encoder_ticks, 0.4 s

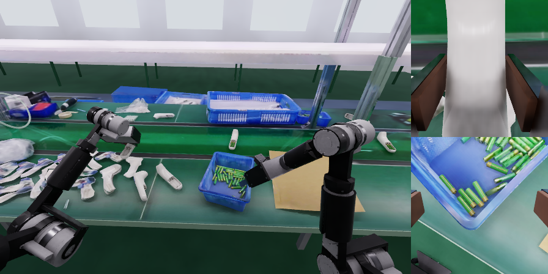R joints 150 -100 -99 -101 14 126 -4, 594 -155 162, 50 29 -82, 50 -87 0, 74. L joints -140 -96 113 -74 -1 87 -22, 875 338 99, 62 -4 -79, -5 -100 1, 35. Torso joints 496. Base. Camera 129 -2 601, 85 0 -52, 1 -100 2
3754,906,925,901,2212,3482,2006,74,461,953,3335,1202,2039,3033,1799,35,496,0,0,2048

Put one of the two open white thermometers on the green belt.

3754,906,925,901,2212,3482,2006,74,461,953,3336,1202,2040,3033,1799,21,496,20,4,2046
